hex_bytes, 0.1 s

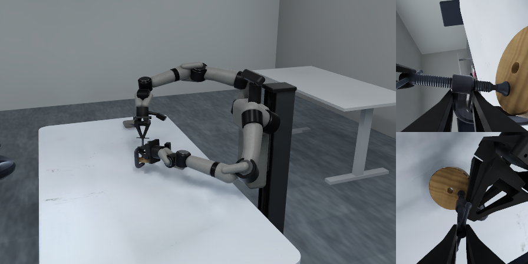R -255 657 1744, -1 96 -26, -7 -26 -96, 9. L -263 710 1713, -81 13 58, 4 99 -16, 19. Base. Camera 823, 0 34 94, 100 0 0

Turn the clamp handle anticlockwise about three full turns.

8007FD80A7FC7FD559FFF8067F6804806815801FFF800800800
